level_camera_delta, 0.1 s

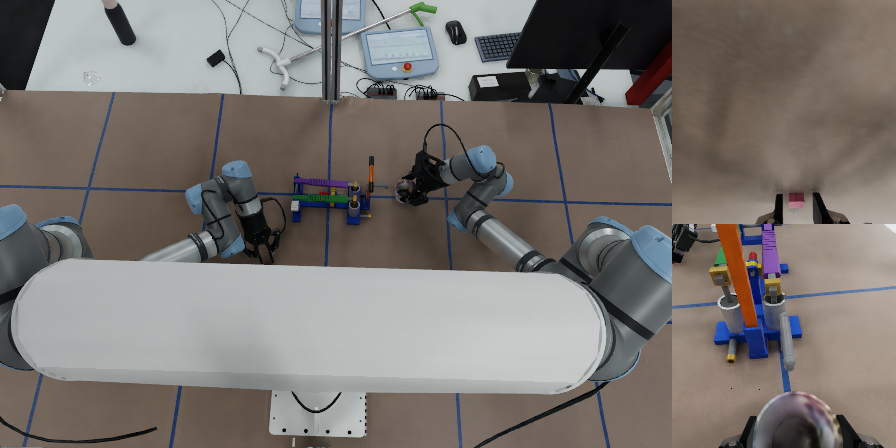R 241 1450 748, -61 79 9, 14 0 99, 74. L -196 1487 517, 24 74 -63, 94 0 35, 30. Camera 1505, 1 92 40, 100 -1 0

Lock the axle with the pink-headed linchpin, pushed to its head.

R499501500500500500460 L500500500500500500497
